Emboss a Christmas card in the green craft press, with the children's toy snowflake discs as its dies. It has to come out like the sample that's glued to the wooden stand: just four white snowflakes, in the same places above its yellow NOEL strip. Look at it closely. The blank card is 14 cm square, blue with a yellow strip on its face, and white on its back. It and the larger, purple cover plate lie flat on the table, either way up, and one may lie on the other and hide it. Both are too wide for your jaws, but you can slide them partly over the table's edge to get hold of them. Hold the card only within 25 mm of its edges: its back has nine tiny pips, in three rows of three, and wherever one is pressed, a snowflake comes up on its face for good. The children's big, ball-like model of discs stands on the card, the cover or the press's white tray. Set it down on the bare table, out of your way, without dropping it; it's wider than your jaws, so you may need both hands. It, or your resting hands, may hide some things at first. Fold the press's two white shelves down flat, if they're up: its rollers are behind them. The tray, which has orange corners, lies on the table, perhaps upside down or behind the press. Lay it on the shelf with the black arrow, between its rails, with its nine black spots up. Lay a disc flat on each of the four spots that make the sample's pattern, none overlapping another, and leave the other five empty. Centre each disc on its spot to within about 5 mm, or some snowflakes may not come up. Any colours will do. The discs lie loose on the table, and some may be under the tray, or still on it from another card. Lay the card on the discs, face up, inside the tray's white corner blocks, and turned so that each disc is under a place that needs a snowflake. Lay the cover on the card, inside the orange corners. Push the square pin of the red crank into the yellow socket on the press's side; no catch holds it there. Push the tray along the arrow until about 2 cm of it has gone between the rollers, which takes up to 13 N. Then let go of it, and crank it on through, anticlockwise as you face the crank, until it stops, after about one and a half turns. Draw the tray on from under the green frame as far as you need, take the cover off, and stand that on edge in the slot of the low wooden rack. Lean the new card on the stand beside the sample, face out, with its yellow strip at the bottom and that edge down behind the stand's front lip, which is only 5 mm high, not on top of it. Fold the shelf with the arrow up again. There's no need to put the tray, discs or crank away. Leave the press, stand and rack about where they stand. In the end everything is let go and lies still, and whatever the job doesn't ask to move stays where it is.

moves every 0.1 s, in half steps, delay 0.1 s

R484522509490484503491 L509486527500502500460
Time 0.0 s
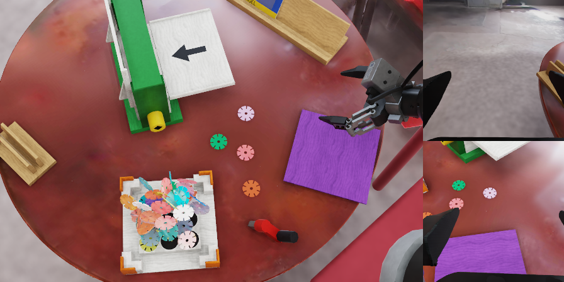C566 R548702364431559541548496587099e626653250 L380703307452526584586498550099e469701175

R470544516483468506492 L518474554500504500460
R466564527475466499494 L530456587500508500460e438510544
R467578530471466491500 L535450602498508499460e422508558
R462574530473472476500 L540444612499510502460
R469574529473482464500 L543446611499510502460
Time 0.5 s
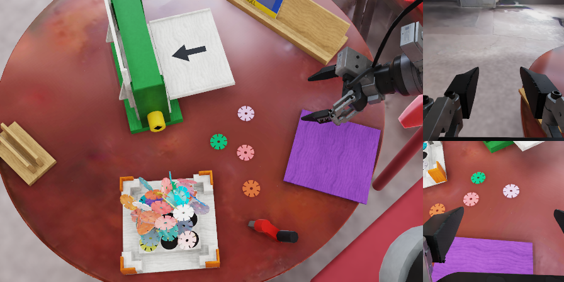C566 R538714368425566509523513597091e628648279 L386694326456527586589499546038e459703186

R467562524480488458500 L554454605497510501470e449498581
R472558521486494454500 L566458601500510500485e449492575
R479548505496498455500 L585470589499510502500
R490542492505502455500e472424577 L600480580498510499500
R499538448507504455500e467366579 L613490563498510499500e500496545
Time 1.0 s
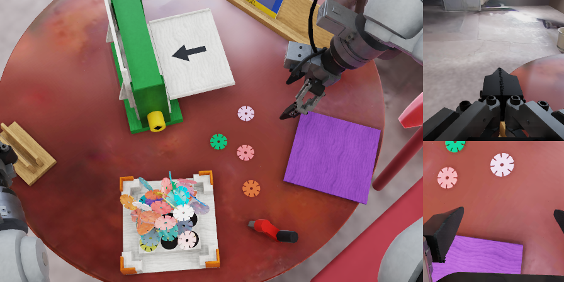C566 R532729374456590497525515596091e621631313 L403684351463527589592499539000e452703206

R516536416508502452500 L613494551497508501500e496496533
R521540401502498456500 L622500545497510501500
R516534410501496464500e412408573 L626500545498512499500
R508518452501498481500e437442546 L623504542498510499500e501494535
R504506478498496493500 L621502541498508499500
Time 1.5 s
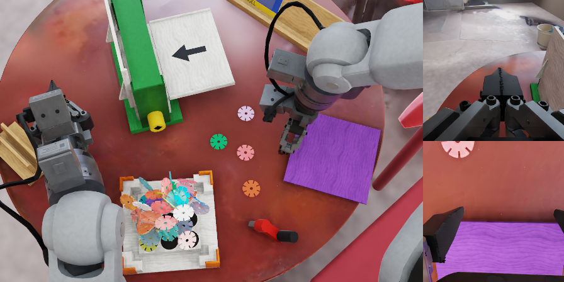C566 R534736359489599504532500595091e606600332 L434682364470528591595499532000e454702216

R506504496 L621500541499510502500
Re471468514 L619500542499510502500e441470563
Re460458519 L594502534497508501500e437464563
R506500502 L571500528499506504500
R504502500 L534502513
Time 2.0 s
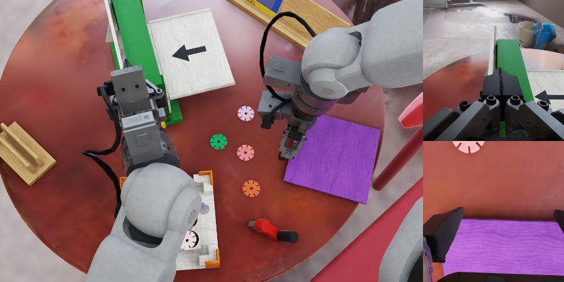C566 R534737357490599503531500595091e599593336 L462682373477530593597499525000e445696229

Re490488505 L513502505e487490512
Re490488505 Le490494505
R504500500
hold
hold
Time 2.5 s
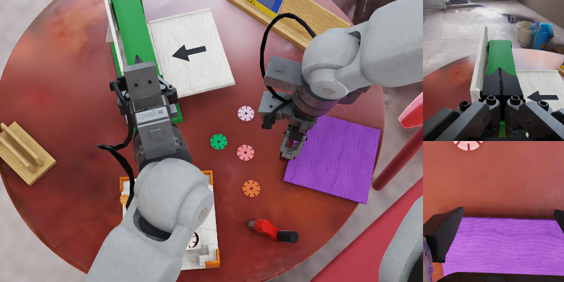C566 R535737357491600503531500595091e597592337 L465682374477529593597500524000e442694233

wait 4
R499516502
R500530504500504500500
R502526505e459490523
R502514505e451474522
R507508505
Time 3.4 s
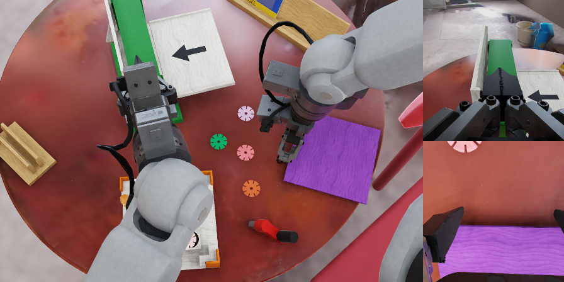C566 R534741357490599504532500595091e592591340 L465683374477530593597500524000e442694233

R511510500
R506506502e481490505
R503502503e483488506
R505500504
hold
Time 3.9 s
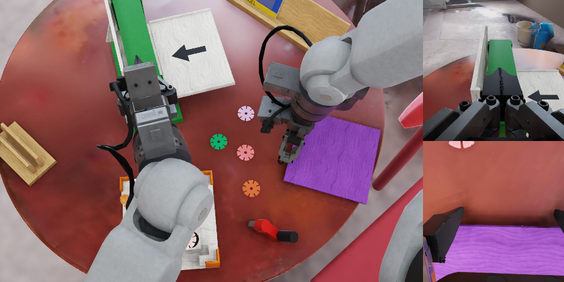C566 R535742357491600504532500595091e587589341 L465683374477530593597500524000e442694232

hold
hold
R506502500 L498524499
R511502498 L498546499
R523502492 L484554496e459490490
R528500487e500482494 L474542494e445482493
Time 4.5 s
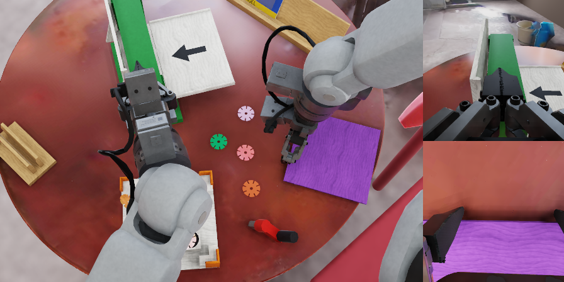C566 R537742357491599504532499595091e588588341 L464690374478530593597499524000e438693230

R535500481e498480495 L450516491
R539500483 L446504485
R537502482 L436502483e439478476
R535502481 L435506485e437474475
R537502482 L437514486
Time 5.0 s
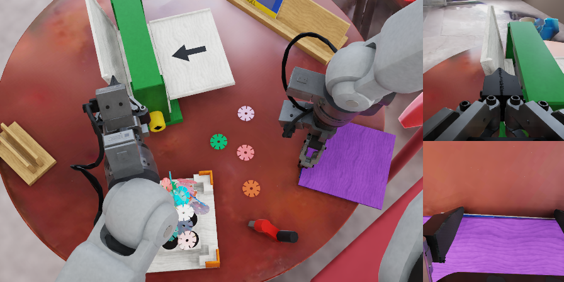C566 R545742355491599504532499595091e590585339 L451694371477530593597499524000e426690225

R537502482 L443520486
R522502487 L443530486
R507500492 L445538487
R490478498 L451550487
R483456500 L455556489
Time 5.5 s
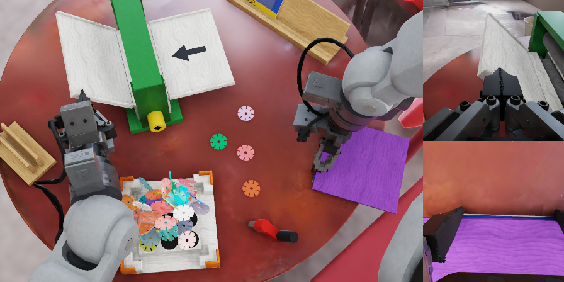C566 R551741353491600504533499594091e591583337 L438701368478529593597499524000e418687217

R487468501 L463562490
R497492497 L469566490
R502502494 L480562492
R500502496 L485558494
R500502496 L491542496
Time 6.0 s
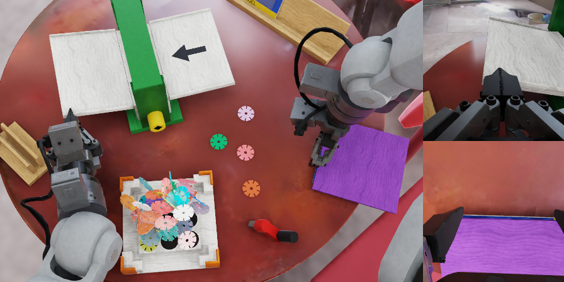C566 R549737353491599504532499595091e590579335 L430715366477529593597499524000e416687212

R500500496 L496530499
L500514500
L504506500
L504502500
L504502500
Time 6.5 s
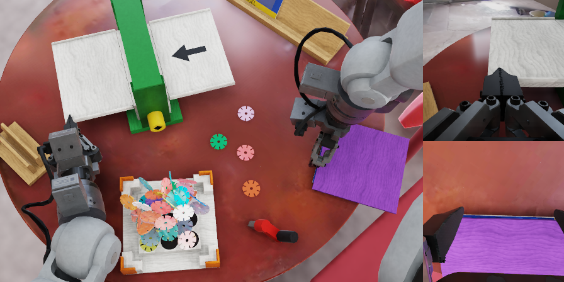C566 R549737353491600504532499595091e590578335 L429719366477529593597500524000e417687212

L504502500
L504502500
L504502500
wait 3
R475486488498490510484 L501478496
R449472476499480519484 L502452494497502501500
R424458464500470528488 L504458463497520503540
R407448451498462533500 L509474433494536504540
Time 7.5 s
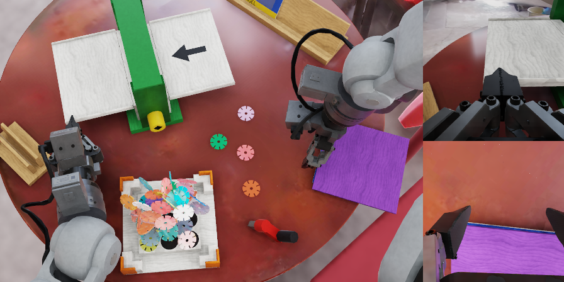C566 R539731348478597501519504598075e592577334 L432715363484531594599500517008e413684207

R401450446496460537500 L509504400486544508540
R396456447496458537500e527516491 L525500396487550506540
R394474446496458539500e535550503 L519504391487550506534e446426406
R385484449497458542500 L519506391487552506522e458428419
R393502454497460540500 L516508393486550508509
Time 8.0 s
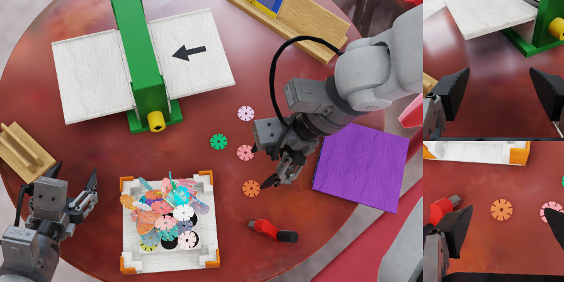C566 R512722333449584482477507597074e595582334 L437720334525545586595504470071e397667186

R393510456497460540500 L514508394486550508500
R412512466498468532500 L532510401487552506500
R430510475499476525500e454548540 L541514411488550508500
R464508488499486513500e472526521 L568512441489544506500
R490506503 L588510468490536505500
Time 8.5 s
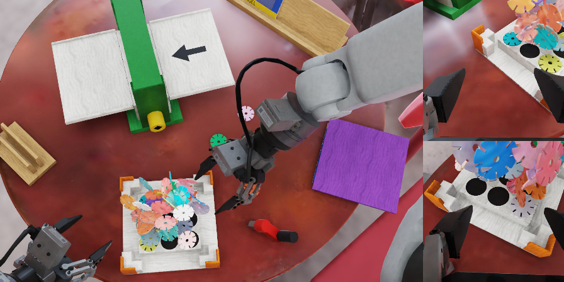C566 R492724323436568465452500588074e592598341 L447724310554556562574502433073e391655178

R500502506 L585504486494528504500e504526538
R500502504 L568500492497522503500e507524531
L532496500499510502500
L505494504
L494496504
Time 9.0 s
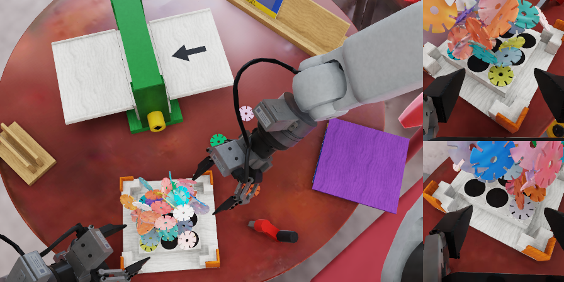C566 R492724323436568465451500587074e592599342 L464726305564560547560499420073e392659185

L494496504
L494496504
L494496504
L494496504
L497496503
L499498504
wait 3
R490516494 L507516509
R478534489 L515532517
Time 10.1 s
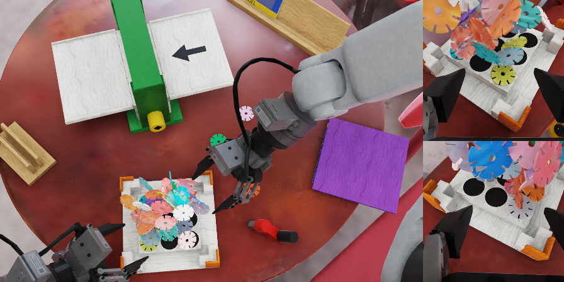C566 R491725324436568465451499587074e590600342 L463726306563561548560501420073e392659185

R477536487 L520536514
R478532489 L518530515
R478518489 L516518515
R479506488 L517508511
R488492493 L509496504
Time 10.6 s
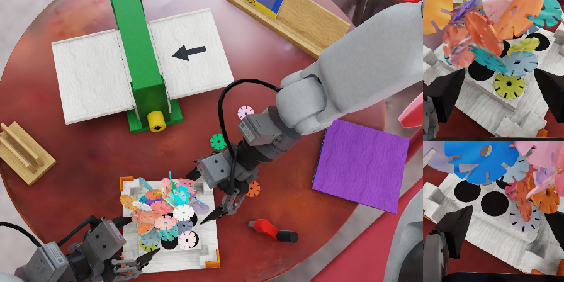C566 R486732321436568465451499587074e581603347 L468731311564560548560501420073e393663190

R496484494 L504488500
R501478498 L503480499
R501478498 L502476501
R499472497 L504470500
R499466497e534490483 L504464500
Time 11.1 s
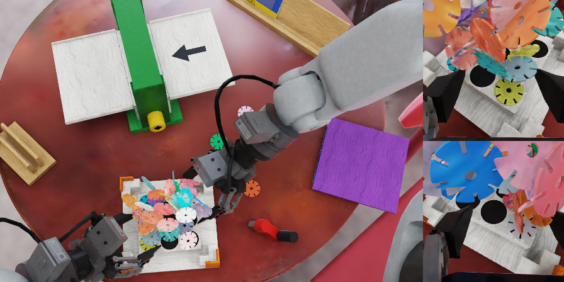C566 R485728321436569465451499587074e583601346 L468728311563561548560500420073e393663191

R497476497e527496487 L504476500
R494488498 L503490499
R497494497 L504498495
R497494497 L506498496
R497496497 L505498498
R497496497 L505498498
R497496497 L505498498
R497496497 L505498498
R497496497 L505498498
R498496499 L505498498
R498496499 L505498498
L503498497
L503498497
hold
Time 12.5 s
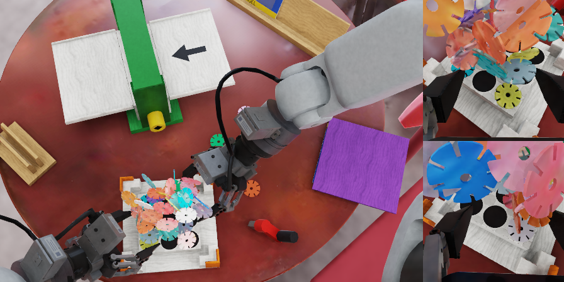C566 R485724320436569465451500587074e588600344 L468725311563561548560501420074e392662191

hold
R510486508 L517486507
R524472516 L528472515
R544480530 L549474530
R556490539 L561484537
R570500547 L574494542
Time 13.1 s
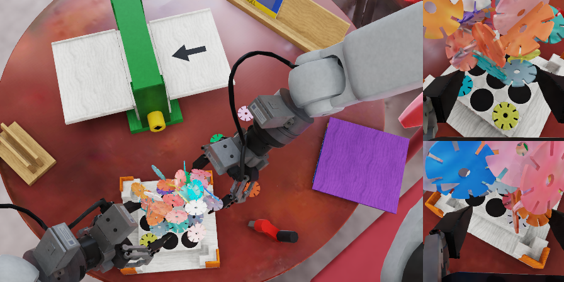C566 R492720323436568464451500587075e596600339 L475721315563561548560500420074e394664196

R575500555 L578498548
R579502557e583548436 L580500548
R576500558e581560431 L578502548
R576500558 L575504549
R576500560 L575506549
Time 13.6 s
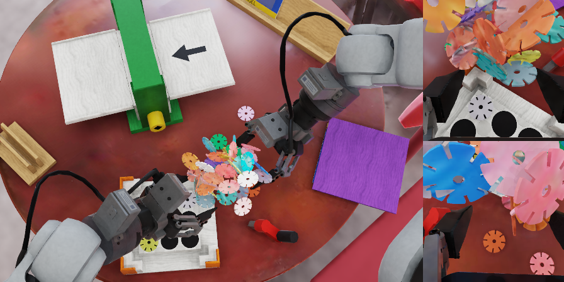C566 R511720335436568463450500587075e613608326 L495720327564560548560500420074e401672213

R581510555e482458512 L576510547e536512574
R581520551e494486504 L571518545e534506571
R569526542 L556524539
R558530538 L545530533
R549536534 L535538531
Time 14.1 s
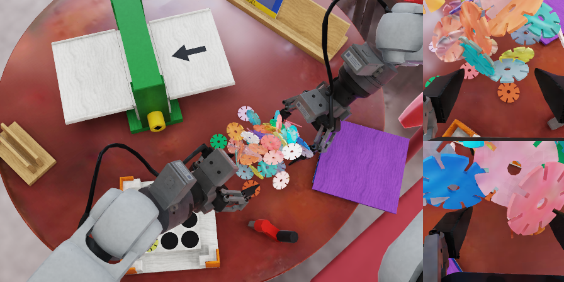C566 R529722346436568464450500587075e614606325 L514722338564560548560500420075e411676230

R547538533 L533542530e525498540
R541536533 L528542528e519494540
R536534533 L523540528
R522528526e505552481 L511536521
R513524516e501532492 L501530513
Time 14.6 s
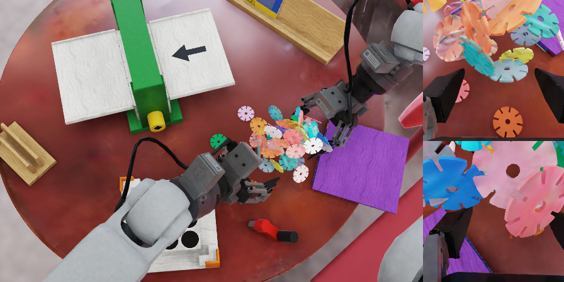C566 R539731352436568464450499587075e620626317 L524731343565560547559500420075e418677238

R509522505 L495528507
R508522501 L493524506e496490511
R506522500 L492524505e494488510
R506522502 L491524507
R506516500 L493516506
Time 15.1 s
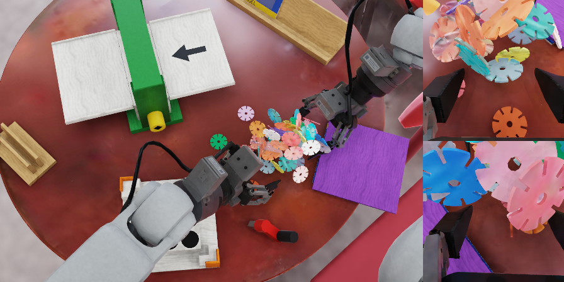C566 R539736354436568465451499587075e620632315 L525736344564560547559500420075e419677240

R507508498 L492510505
R507506498 L492504505
R507506498 L492504505
R507506498 L492504505
R507506498 L492504505
R507506498 L492506505
R504504500 L493504506
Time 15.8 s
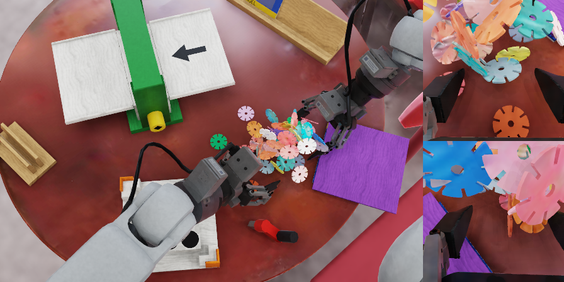C566 R539737354436568465451499587075e619634315 L525737344564560547560500420075e419677240

R504502500 L494504504
L495502502
L495502502
L495502502
L495504502
L495504502
L497502503
L497502503
L495502502
L495502502
L497502503
R514498508 L482502491
R530496516 L467500481
R543474527 L453480471
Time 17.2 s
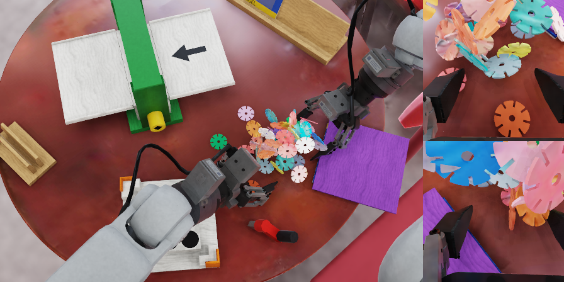C566 R543737355436568464451500587074e618628318 L521738342563561548560500420075e416676237

R547452533 L454456465
R538422534502506494484 L443438459
R526404527504510491484 L435432451501498498500
R489400502502508484489e390266573 L420432447503490499500
R478412474497512475500e435334501 L412432444503486499500e433452414
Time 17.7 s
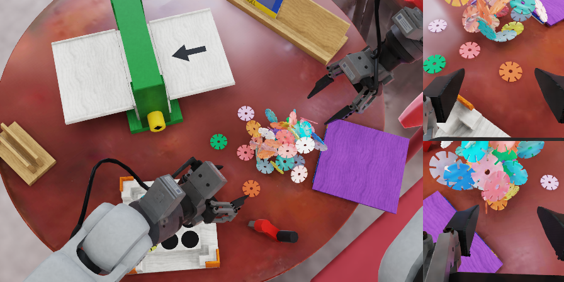C566 R548717365435570471457497590060e609599328 L506726333562561549562500422075e404671224

R428416463499516485500 L403444447503476499500e443458398
R396426464502514488500 L395454457504466500500
R386452447501514486500e473422470 L393468454503460497500
R379466442504516484500e479440472 L390470457505458498500
R378496429503518486500 L390472457505456498500
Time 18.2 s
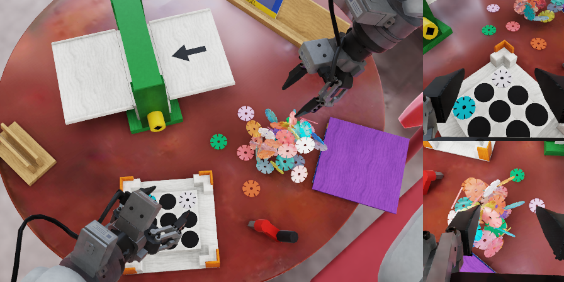C566 R525700357446582484475501597059e595569326 L473715320542558569585502447075e393662194

R384524423504518484500 L389470459504456495500
R400556414501514486500 L389472459504456495500e500460408
R410568418501512487500 L384474461504456500500
R438586427500510489500 L389476461503456499500
R456594436500506494500e479592565 L390474463503456497500
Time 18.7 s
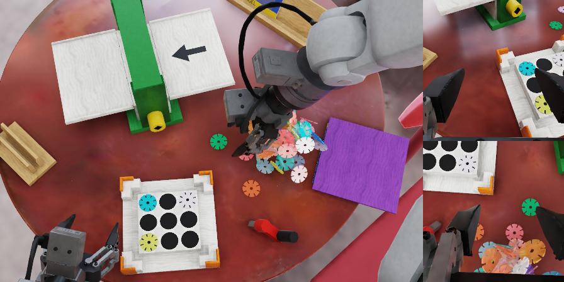C566 R504712344455589496490499600059e588570332 L445709311514555582599501483075e393654171

R477588450498506495500e484586552 L411478470505466498500
R483570461499504497500 L430484475503474499500
R490536481 L465494486500486500500
R497510492 L491496496
R496498500
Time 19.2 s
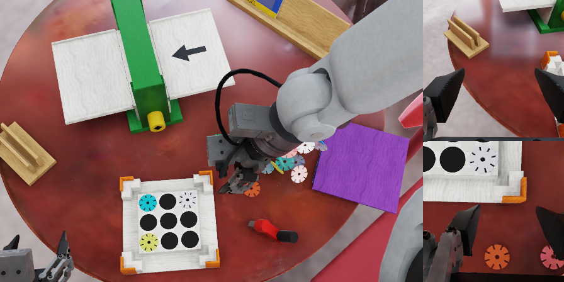C566 R499729335458591498494500600059e582586342 L427705305494553584600500507075e394647162

R497500501
hold
hold
hold
hold
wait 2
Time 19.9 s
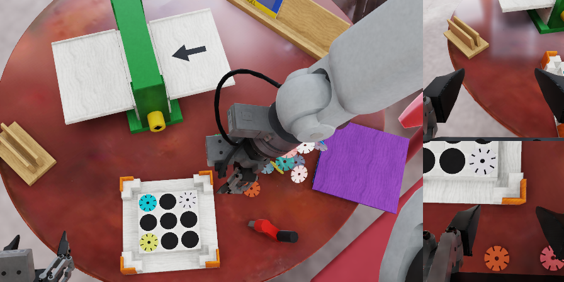C566 R499729335458591498494499600059e582586343 L427705304494553584600500507075e394647162

hold
R491516501498500499492
R480534501498502499492
R480536503500502500494
R485530501
R489526500
R490522498
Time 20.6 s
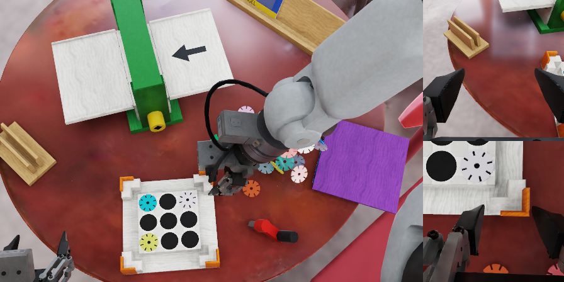C566 R495736335458591498495500600051e576591347 L427705304494553584600500507075e394647162

R494512498
R498504499
R499500502498500499460
R499500502498500499460
R502500501501500498462
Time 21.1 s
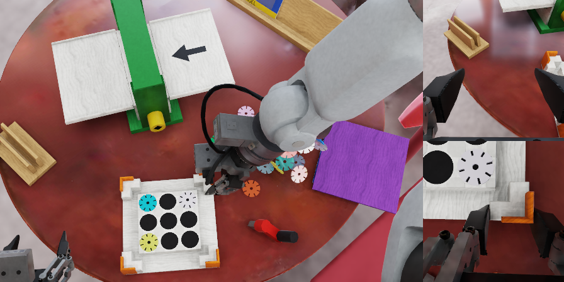C566 R494738335458591497495501600038e573593348 L427705304494553584600500507075e394647162

R502500501500500500464
R501496498500500500464
R501490498500500500464
R501480498
R501472496
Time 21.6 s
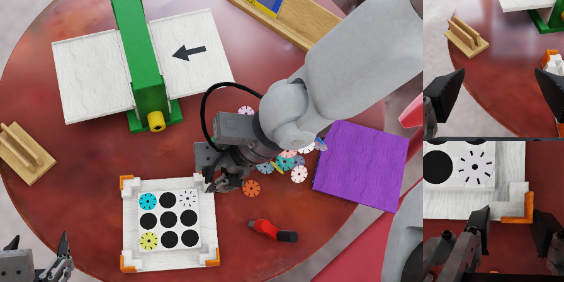C566 R494737335458591498495500600037e574592347 L427705304494553584600500507075e394647162

R500462496
R498456495e538482480
R498472495e528492487
R496488494
R498496493
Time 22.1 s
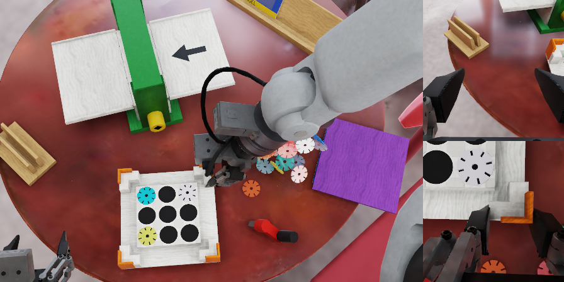C566 R494730336458591498495500600037e580588344 L427705304494553584600500507075e394647162

R500498494
R500498496
R500498496
R500498496
R500498496
R500498496
R500498496
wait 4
R514474501500504500490
R530446501500510500490
R536426501500512500490
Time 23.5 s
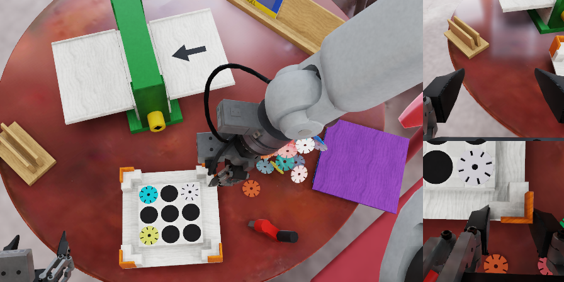C566 R497724336459591499498500600037e586584339 L427705304494553584600500507075e394647162

R542416497499514502490
R543412504501516503490e581450418
R547414506500518500490e555430414
R548418519500526500490
R552422533502532501490
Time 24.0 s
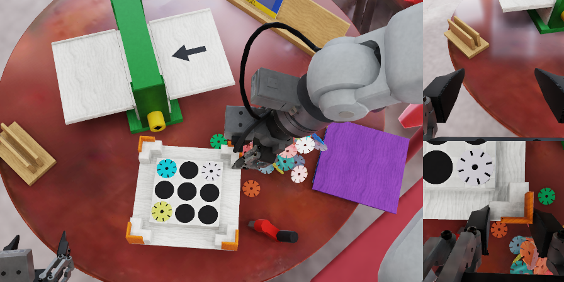C566 R507705337459591504512501599037e602572323 L427705304494553584600500507075e394647162

R547436544502538501490
R543446549503540499490
R539458554503540499490
R534466556503540499490
R532474560501542498490
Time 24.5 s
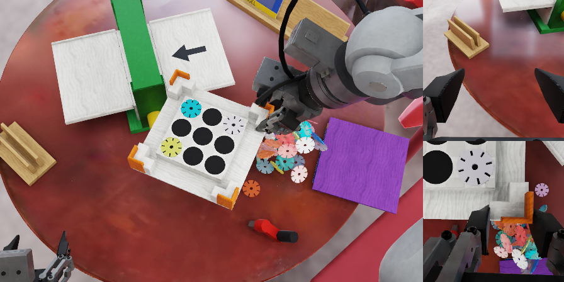C566 R518691347463591519546501589037e604558306 L427705304494553584600500507075e394647162

R528474565503540499490
R525476568504540500490
R525478568502540501490e483486500
R521488566502540501490e479490515
R519494572503540497490
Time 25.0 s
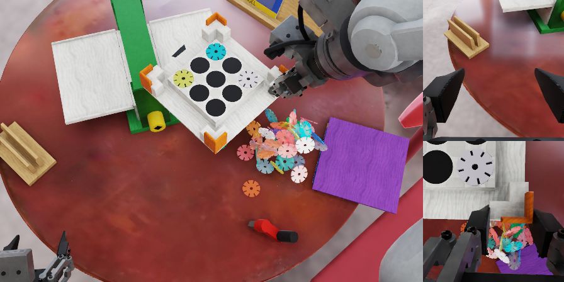C566 R525686362472591531576501565037e603556305 L427705304494553584600500507075e394647162

R507514571503540499490
R498528577504540500490
R487552566500532500490
R474568561500524500490
R470578555502520501490
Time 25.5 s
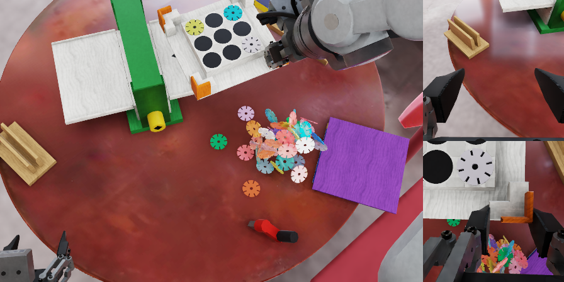C566 R525694379485591539593500537037e597564319 L427705304494553584600500507075e394647162

R465578551502518501490e468582582
R470570538500514500490e466570566
R471558531500510500490
R474544518500506500490
R477536508e476532527
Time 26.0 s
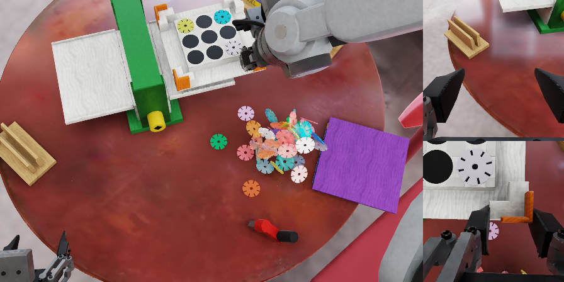C566 R517713388490591540597500524037e588580337 L427705304494553584600500507075e394647162

R486520503e494524515
R496506505
R499496508
R502496507
R502498507
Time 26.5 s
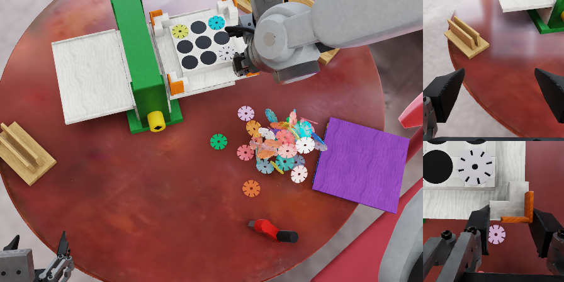C566 R515715388490591540597500524037e586583340 L427705304494553584600500507075e394647162

R502498507
R502498505
R502498505
R500498504
R500498504
R500498504
R500498504
R500498504
R500498504
R500498504
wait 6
R494506504502502501490
R491512507
R497510503
R500504500e506510502
R499506497e508514501
